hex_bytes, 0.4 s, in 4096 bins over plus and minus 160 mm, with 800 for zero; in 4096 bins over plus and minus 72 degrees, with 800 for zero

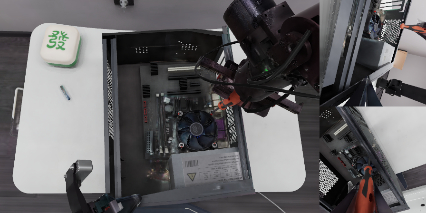R 137 478 149, -7 100 5, 88 9 -46, 22. L -37 526 -27, 73 55 40, 47 -83 28, 0. Camera 706, 1 96 27, 100 -1 0

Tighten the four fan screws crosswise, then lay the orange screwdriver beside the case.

8077F37FF801801D1DFFF7FC7FE7FE7FB7FE7FDFFF
